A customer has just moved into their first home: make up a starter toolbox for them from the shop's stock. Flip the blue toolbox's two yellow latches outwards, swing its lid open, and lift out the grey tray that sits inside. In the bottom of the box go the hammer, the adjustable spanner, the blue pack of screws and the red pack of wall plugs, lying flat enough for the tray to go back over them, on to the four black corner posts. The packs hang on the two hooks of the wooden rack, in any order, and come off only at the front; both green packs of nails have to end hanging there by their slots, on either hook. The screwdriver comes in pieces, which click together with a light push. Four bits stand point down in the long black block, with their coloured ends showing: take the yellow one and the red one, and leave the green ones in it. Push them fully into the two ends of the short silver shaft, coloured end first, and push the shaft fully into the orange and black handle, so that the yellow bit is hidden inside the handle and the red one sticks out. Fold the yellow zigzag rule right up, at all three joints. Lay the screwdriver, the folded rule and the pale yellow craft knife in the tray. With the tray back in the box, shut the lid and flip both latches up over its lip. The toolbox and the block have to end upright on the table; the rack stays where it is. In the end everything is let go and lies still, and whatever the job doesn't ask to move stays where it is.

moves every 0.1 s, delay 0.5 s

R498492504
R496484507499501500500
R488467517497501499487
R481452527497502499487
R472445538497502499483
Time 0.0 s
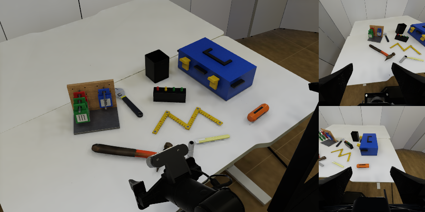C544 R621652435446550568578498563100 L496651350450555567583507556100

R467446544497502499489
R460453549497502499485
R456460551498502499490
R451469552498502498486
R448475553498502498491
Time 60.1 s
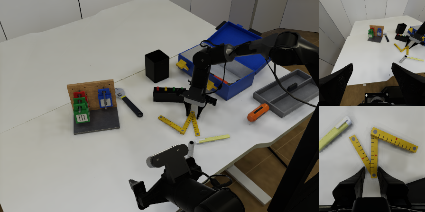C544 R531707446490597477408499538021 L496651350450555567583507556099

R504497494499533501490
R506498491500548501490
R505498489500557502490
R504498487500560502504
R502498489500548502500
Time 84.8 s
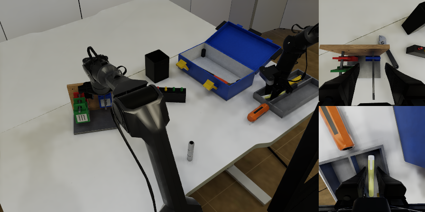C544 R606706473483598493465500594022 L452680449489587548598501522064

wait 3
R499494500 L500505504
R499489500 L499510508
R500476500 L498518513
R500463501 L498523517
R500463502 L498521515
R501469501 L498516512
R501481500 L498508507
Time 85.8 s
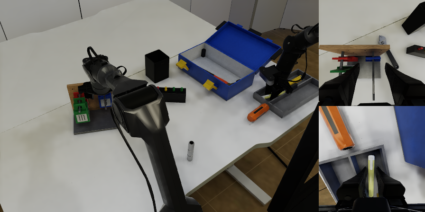C544 R606706473483598493464500593022 L452681450489587548598501521064

R501488500 L498502503
R501492501
R501493502
R501494502
R500495502
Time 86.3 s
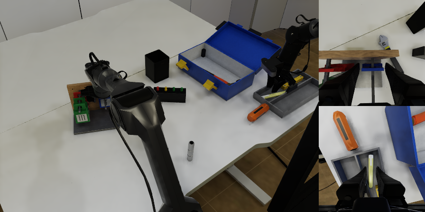C544 R606696473482598493464500593022 L452689455490588547598501521064

R500497501 L500499500501500500460
L500499500501500500460
L501498498501500500460
L501497494500500500460
L503497484500500500460
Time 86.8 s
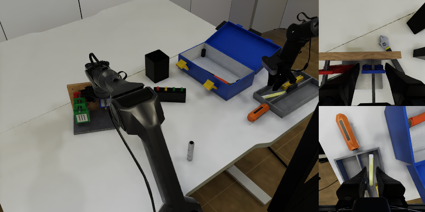C544 R606695473483598493465500594022 L452689455489587547598501521064

L505497475500500500460
L505498466
L504498463
L504498461
L504498461
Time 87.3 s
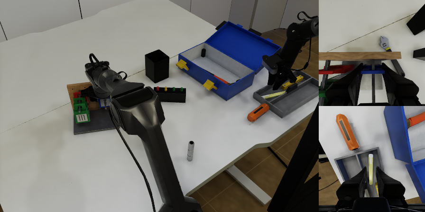C544 R606694473483598494465500594022 L452689454489587548598500521045

L504496462
L504494463500500500490
L505487466
L506483467500500501490
L520480469496506501490
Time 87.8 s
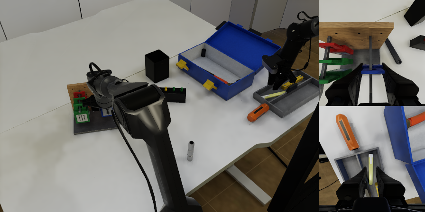C544 R606694473483598494465500594022 L456689440490587548598500521046

L534478470493512501490
L553484472490520502490
L567491474487526502490
L575497478486531503490
L575499480486533504490
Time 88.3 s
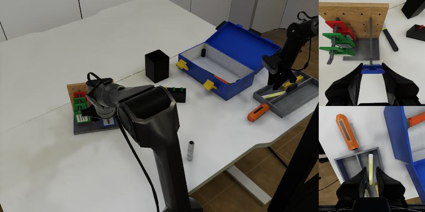C544 R606694473483598494465500594022 L459684427490587548598500521046

L575501482486535505490
L574501484486536506490
L573503488485538507490
L572503493486540509490
L568504503486540510490
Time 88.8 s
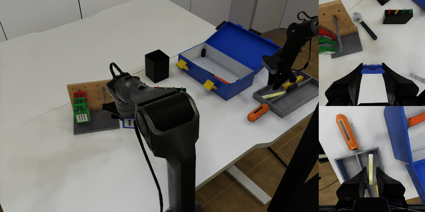C544 R606694473483598494465500594022 L484679419501593537599504487046

L565509509486539512490
L546522510486529510490
L529533508488519508490
L511535502490510505490
L502531499492505504490
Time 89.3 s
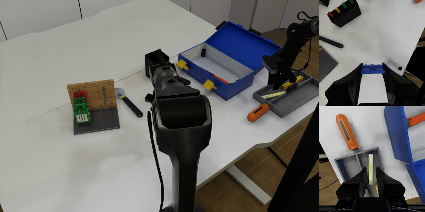C544 R606694473483598494465500594022 L515679417507598519578506438046

L499518498495503502490
L498508500498502502490
L499503500
L498501500
hold
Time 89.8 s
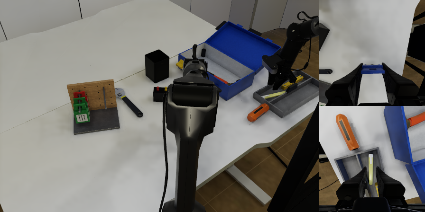C544 R606694473483598494465500594022 L528691420502600503559501419046

L498501499
hold
hold
hold
hold
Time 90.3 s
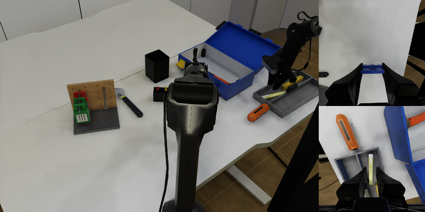C544 R606694473483598494465500594022 L528692420501600502559501419046

hold
L500507500500500500508
L500513500
L501521500
L502526500
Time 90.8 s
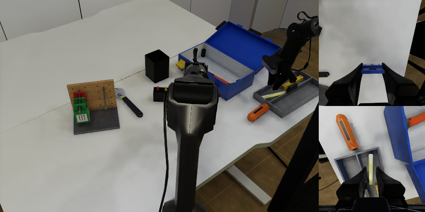C544 R606694473483598494465500594022 L528692421500600502558501419045

L506524503
L510520506
L513518507
L514518508
L512520508
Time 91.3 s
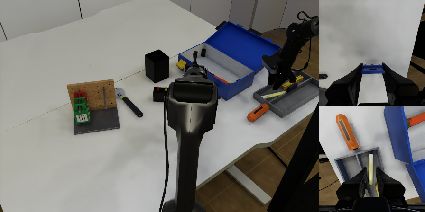C544 R606694473483598494465500594022 L528697421500600502558501418046

L510520507
L505516504
L502512502
L501509501
L501509500
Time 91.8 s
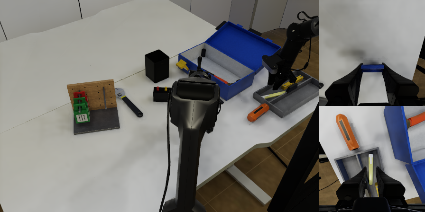C544 R606694473483598494465500594022 L532703423499600502556502417046

L500508500
L500507500
L500507500500499499514
L500506500500499499507
L499503498
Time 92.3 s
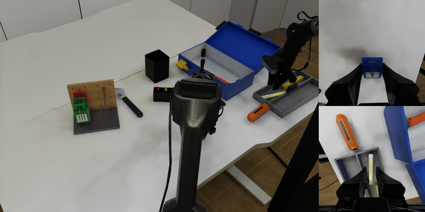C544 R606694473483598494465500594022 L534705424499600502556502417046

L499497498
L499497498
L499497498
L499497498
L499498499
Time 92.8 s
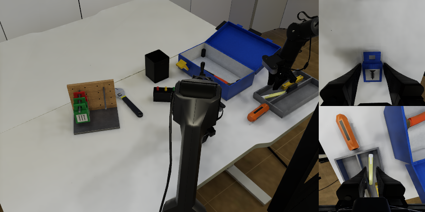C544 R606694473483598494465500594022 L534708425500600502557502418054

L500498499
L500498500
L500498501
L500498501
L500498501
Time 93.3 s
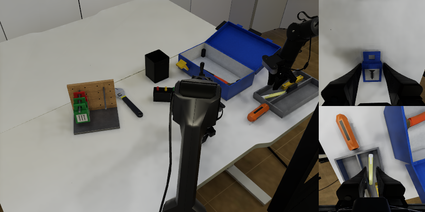C544 R606694473483598494465500594022 L534708424500600502557502418053

L500498501
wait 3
R494500496 L500492500
R487500491 L500484500
R469500482500498501509 L488471507501495499500
R455500474501496503509 L477461515503490497500
R444502468500494504512 L461460523505483495500
R439502465500494504508 L449462527507478494500
R437502463499495505510 L442466526508476494500
R437503462499495505507 L439467524508476494500
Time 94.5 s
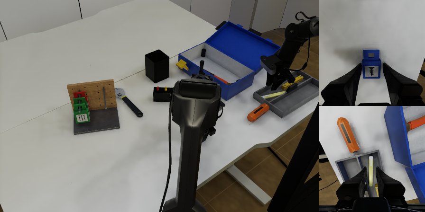C544 R602694471483598493463500593026 L533704424500600502558501418053

R437504462498495505510 L437468520509476494500
R437504460497495504507 L436468518509476494500
R438504459497496504509 L435470513509477495505
R439504457496496504506 L434470510510477495505
R440504456496497504509 L433471505510478496500
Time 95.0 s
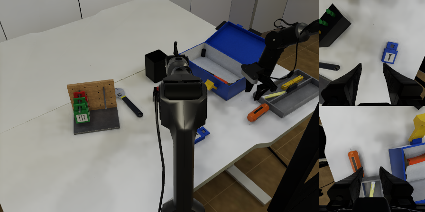C544 R578693456480598492452497588043 L513688435505599512579503438053

R441505454495498504506 L432471502510478496500
R444505455495499504508 L432472497510478497500
R447505457494500504506 L432472494511478497500
R458504467495501503505 L433474489511478498500
R468504477496502502500 L432473486511479498500
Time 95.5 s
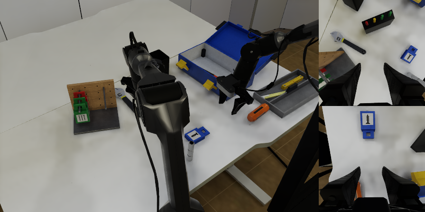C544 R554694439476596487443497582058 L484677440506596526594503467058

R483504488497502501500 L433474482511479499500
R493504495498502500500 L434475480511479500500
R498504498 L449495483509483500505
R498504499 L462512489508487501505
R498504499 L479533497505493501500
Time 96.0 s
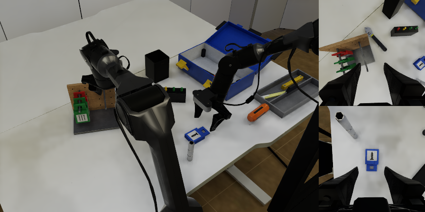C544 R534695424472594481440498580068 L456667436499592539600502497058

R499504499 L490547502503497501500
R499503500 L495543504
L496538504
L497524504
L497514503
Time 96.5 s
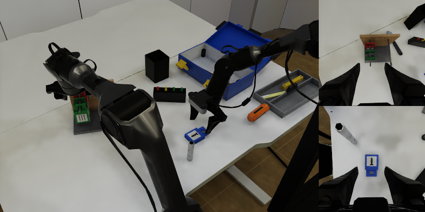C544 R533695423472594481441499581068 L436666429490588547598500521062

L497507503
L497506502
L498506502
L498506502
L498506502
